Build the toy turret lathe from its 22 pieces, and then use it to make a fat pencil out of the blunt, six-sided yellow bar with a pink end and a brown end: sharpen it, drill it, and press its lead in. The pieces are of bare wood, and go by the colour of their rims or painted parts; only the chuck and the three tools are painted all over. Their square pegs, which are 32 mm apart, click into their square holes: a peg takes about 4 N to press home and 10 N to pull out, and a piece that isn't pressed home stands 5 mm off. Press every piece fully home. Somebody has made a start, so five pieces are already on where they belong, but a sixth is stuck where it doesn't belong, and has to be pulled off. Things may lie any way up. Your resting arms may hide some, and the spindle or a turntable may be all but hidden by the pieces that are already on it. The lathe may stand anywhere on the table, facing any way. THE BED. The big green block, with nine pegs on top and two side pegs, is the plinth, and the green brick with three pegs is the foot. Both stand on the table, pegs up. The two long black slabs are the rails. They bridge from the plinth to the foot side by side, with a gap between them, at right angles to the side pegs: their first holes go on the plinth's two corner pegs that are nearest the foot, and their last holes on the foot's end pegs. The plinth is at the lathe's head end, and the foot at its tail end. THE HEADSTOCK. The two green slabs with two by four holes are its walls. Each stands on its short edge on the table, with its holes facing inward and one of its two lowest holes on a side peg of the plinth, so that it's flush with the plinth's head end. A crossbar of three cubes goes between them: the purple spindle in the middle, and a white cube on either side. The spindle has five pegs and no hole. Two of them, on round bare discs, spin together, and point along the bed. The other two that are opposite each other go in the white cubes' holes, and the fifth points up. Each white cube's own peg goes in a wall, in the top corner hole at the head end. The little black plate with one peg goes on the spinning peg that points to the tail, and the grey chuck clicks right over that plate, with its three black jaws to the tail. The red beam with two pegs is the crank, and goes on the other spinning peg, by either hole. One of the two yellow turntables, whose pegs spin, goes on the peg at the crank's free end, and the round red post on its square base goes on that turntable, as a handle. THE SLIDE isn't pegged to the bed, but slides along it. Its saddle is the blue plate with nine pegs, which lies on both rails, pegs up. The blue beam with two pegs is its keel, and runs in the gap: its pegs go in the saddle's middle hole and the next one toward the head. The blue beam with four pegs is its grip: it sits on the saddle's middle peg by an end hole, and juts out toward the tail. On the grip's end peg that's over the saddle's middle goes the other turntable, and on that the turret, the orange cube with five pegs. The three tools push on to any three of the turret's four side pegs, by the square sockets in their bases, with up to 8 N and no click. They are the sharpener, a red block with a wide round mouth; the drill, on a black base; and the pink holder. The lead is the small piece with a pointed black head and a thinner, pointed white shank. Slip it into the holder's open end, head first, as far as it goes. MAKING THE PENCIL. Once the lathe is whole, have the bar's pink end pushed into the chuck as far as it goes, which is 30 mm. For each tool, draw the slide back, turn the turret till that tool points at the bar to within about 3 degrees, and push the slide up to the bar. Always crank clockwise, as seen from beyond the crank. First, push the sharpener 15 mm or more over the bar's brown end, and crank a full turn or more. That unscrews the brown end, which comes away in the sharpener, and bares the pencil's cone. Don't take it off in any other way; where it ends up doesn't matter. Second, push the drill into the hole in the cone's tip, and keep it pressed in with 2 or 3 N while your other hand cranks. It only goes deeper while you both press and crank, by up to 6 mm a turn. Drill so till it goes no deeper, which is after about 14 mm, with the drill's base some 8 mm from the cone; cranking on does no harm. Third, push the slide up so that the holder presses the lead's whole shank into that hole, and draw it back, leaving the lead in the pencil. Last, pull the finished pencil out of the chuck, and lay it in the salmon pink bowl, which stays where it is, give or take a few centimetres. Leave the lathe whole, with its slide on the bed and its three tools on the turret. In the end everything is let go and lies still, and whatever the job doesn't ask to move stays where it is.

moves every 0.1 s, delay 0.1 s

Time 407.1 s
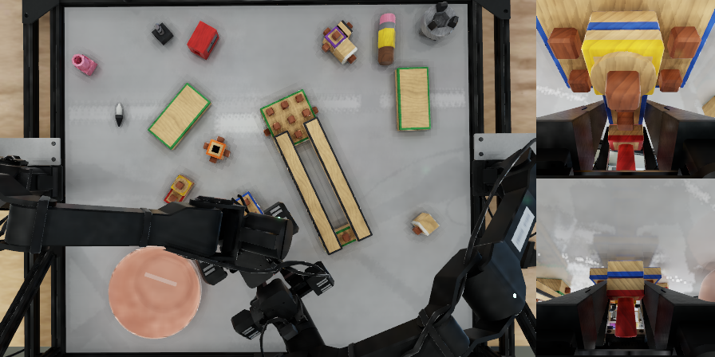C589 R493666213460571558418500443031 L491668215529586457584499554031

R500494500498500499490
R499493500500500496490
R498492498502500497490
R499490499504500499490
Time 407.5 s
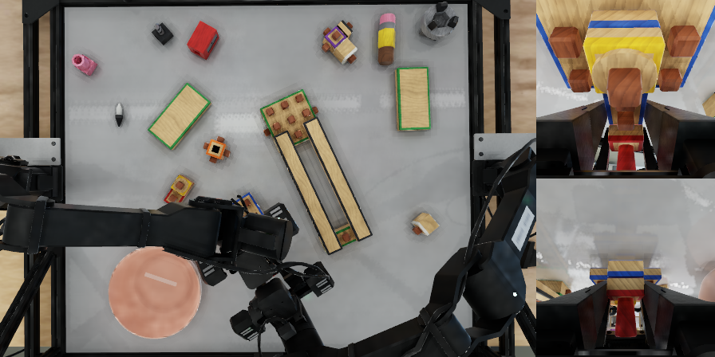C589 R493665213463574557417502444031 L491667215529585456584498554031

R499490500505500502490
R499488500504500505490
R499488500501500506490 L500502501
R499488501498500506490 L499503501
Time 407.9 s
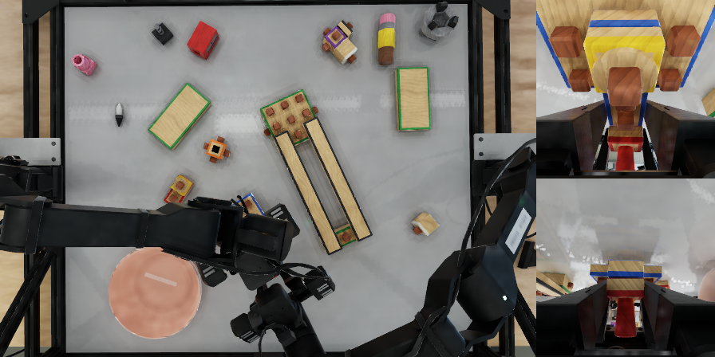C589 R494664212462570560417503444031 L492666214531584456584498554031

R498488500496500504490 L499504502
R498488501495499502490 L497505501
R497490500496499499490 L498505502
R497492501499500497490 L498506502
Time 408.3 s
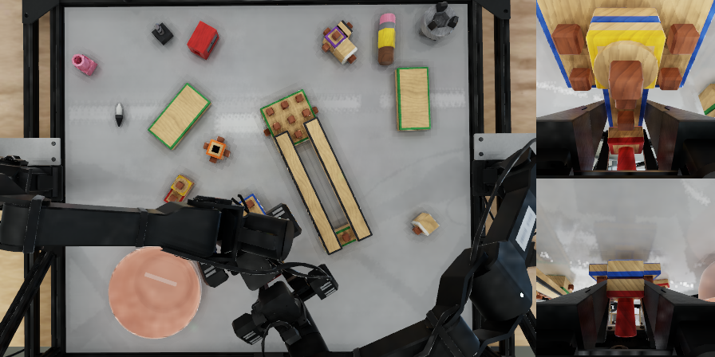C589 R494662212462574556417500444031 L492665214531584455584497554031

R497492499501500500490 L497506502
R498492500504500503490 L498506502
R499498500503500502490 L500502501
R500502499
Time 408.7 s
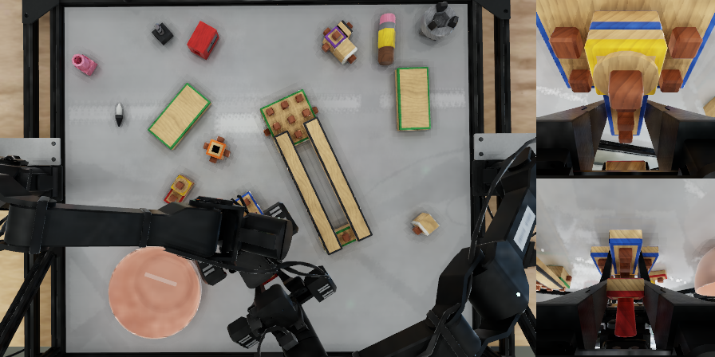C589 R493659212460571559417500444031 L490668215528586457584499554031

hold
hold
hold
hold
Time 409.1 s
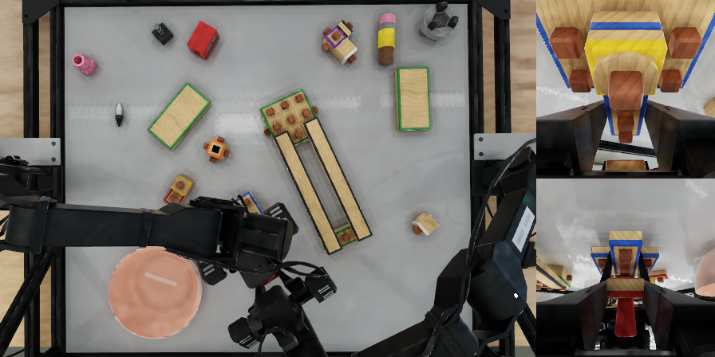C589 R493659213461571559417500444031 L491668215528586457584499554031

hold
L500500500500500500515
L500500500500500500515
L500500500500500500513
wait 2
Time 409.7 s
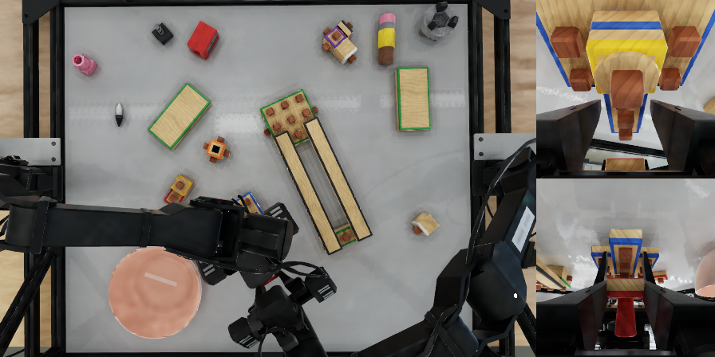C589 R493659213461571559417500444031 L491668215528586457584499554044

hold
hold
R500500500 L498495503
R500499501 L496490506
L496487507
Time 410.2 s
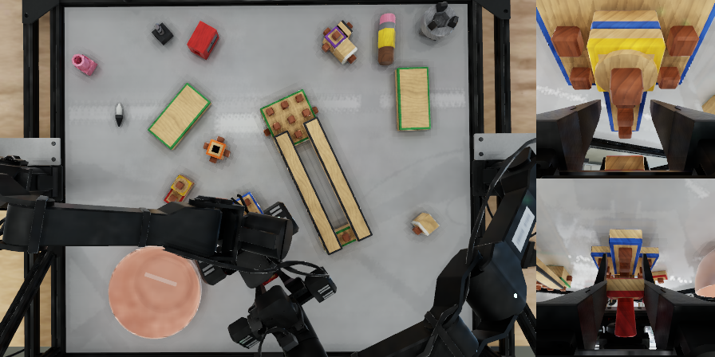C589 R493659213460571559417500444031 L490666216529586457584499554044

L496488507
L497492504
L497491503
L494489503501499499500
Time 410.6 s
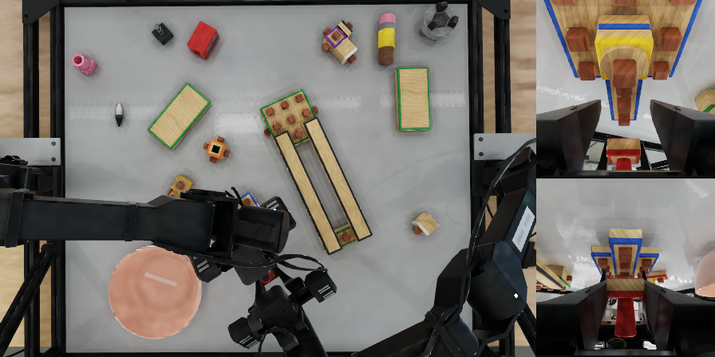C589 R493659213460571559417500444031 L488661218529586457584499554044

L493487504501499498500
L493488504501499498500
R501500500 L493488504501499498500
R500499500 L493487505502499498500
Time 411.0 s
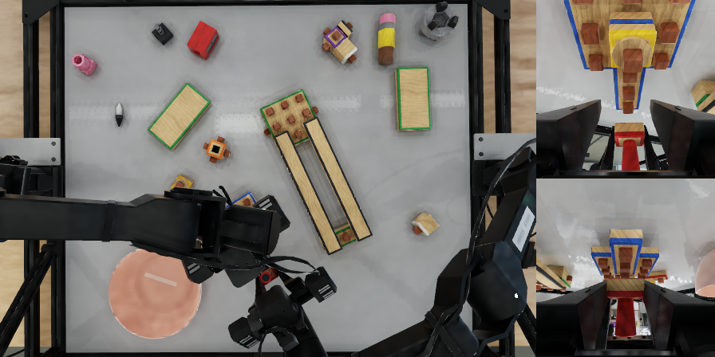C589 R493659213461571559417500444031 L486657219532585459584496555045

L493487505
L494490504501499498500
L493491503
L492490504501499498500
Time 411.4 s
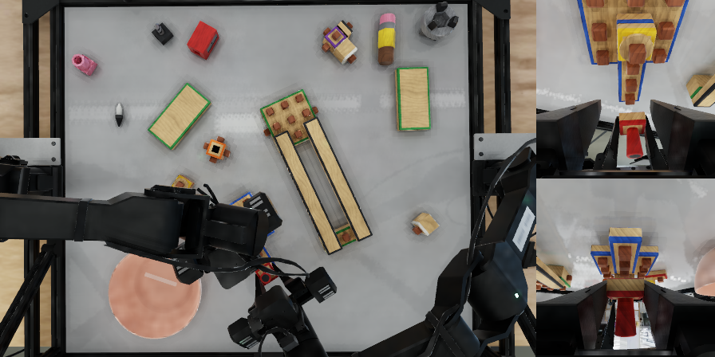C589 R493658213460571559417500444031 L483652220534585460583492555045

L491489505502499498500
R500500501 L490489504502499497500
L491490504502499497500
R500499501501500500490 L491490504
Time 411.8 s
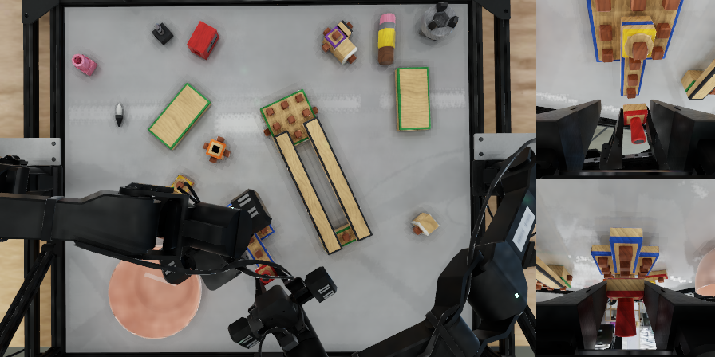C589 R493658213461571559417500444031 L480648222538585463582488556045

L491489505501499498500
L490489504501499498500
R501498502 L490490504502499497500
R503496503501500499490 L490491505502499497500
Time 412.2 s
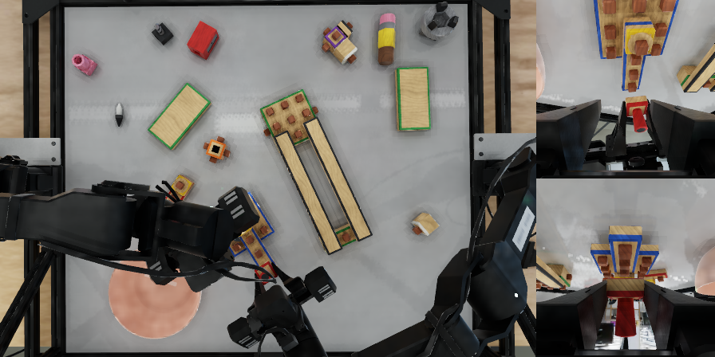C589 R493658213460570559417500444031 L476643223541584465581484557045

R504495504502500498490 L489492505501499497500
R503495504502500497490 L489492505501499497500
R502495504502500497490 L489491505502499497500
R502495504 L489490505502498497500
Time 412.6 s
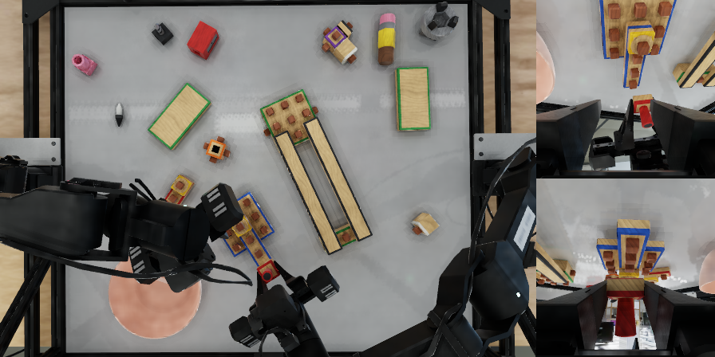C589 R494656215462570560417504444031 L472639225545583467579479557045

R503496503502499498490 L488491505501498498500
R503495503502499497490 L489492504501499498500
R501492505 L489493505501499497500
R499490508499499499490 L488494506502499497500
